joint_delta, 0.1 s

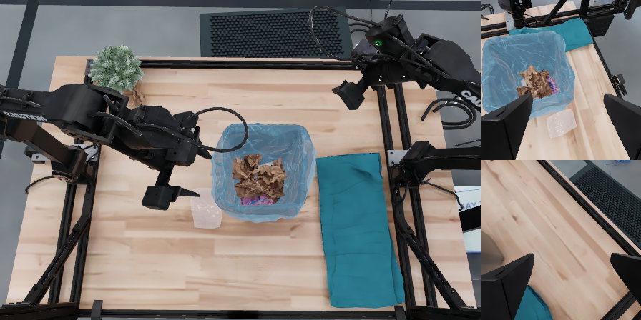R joints -39 63 67 -59 -1 -1, 176 -246 249, 36 45 -82, 78 -62 0, 80. L joints -14 87 107 -67 0 -1, -101 86 354, -17 -65 -74, -97 25 1, 72. Camera -298 11 1019, 32 0 -95, 1 -100 1

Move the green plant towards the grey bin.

R500500500500500500499 L484509459510486429501
